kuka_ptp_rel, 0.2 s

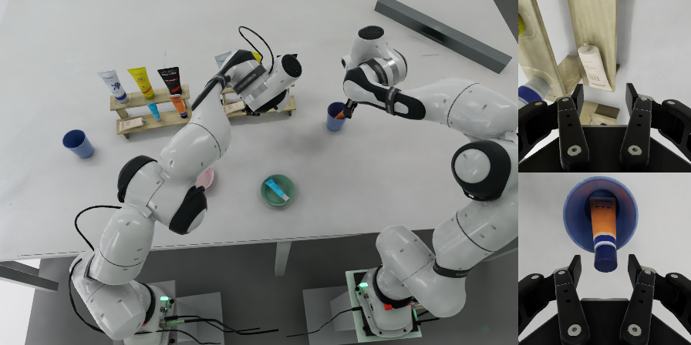R joints 119 -29 -105 -109 -33 111 -31, 587 -364 119, -3 -4 -100, 84 -55 0, 57. L joints -56 38 16 -69 23 104 38, 631 22 141, 32 41 -85, -93 -2 -36, 48. Camera -150 1 1143, 45 -1 -89, -7 -100 -2

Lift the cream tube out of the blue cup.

R: PTP_REL {A1 -0.05, A2 -0.27, A3 0.23, A4 0.09, A5 -0.32, A6 -0.19, A7 0.00}
R: GRIP(15.2)
L: PTP_REL {A1 1.11, A2 -3.26, A3 -2.20, A4 -3.64, A5 -4.44, A6 0.13, A7 6.04}
L: GRIP(48.3)
